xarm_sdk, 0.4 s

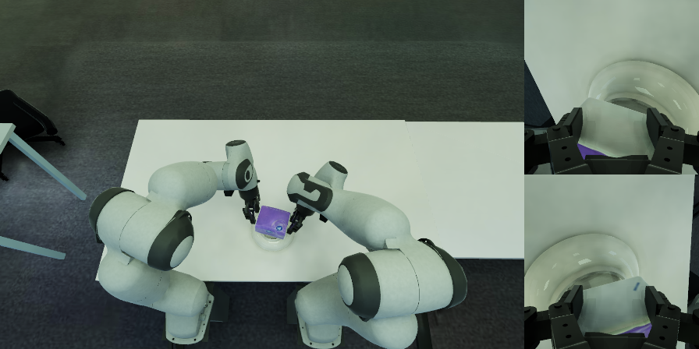R 266 -138 106, -32 40 -86, -88 22 43, 56. L 302 5 107, -47 -20 -86, 88 -23 -42, 56. Camera -88 -39 1172, 48 2 -88, 3 -100 0
right.set_servo_cartesian([265.9, -137.9, 105.6, 153.7, 16.0, -112.0])
right.set_gripper_position(557)
left.set_servo_cartesian([302.3, 4.9, 106.7, -153.9, 16.2, 83.2])
left.set_gripper_position(560)

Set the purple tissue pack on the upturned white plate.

right.set_servo_cartesian([265.4, -136.3, 103.9, 154.0, 16.6, -112.6])
right.set_gripper_position(558)
left.set_servo_cartesian([301.4, -4.5, 103.8, -153.6, 16.4, 83.3])
left.set_gripper_position(562)
